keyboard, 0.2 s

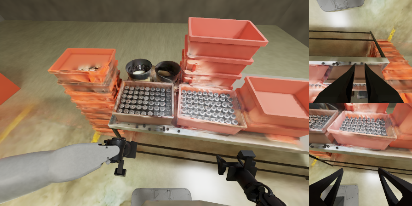R 336 576 124, 2 60 80, 100 -1 -2, 89. L -125 608 174, 3 96 29, -99 0 10, 25. Base. Camera 743, 0 80 60, 100 0 0

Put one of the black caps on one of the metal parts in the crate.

L> x1 B 4 -9 0.2
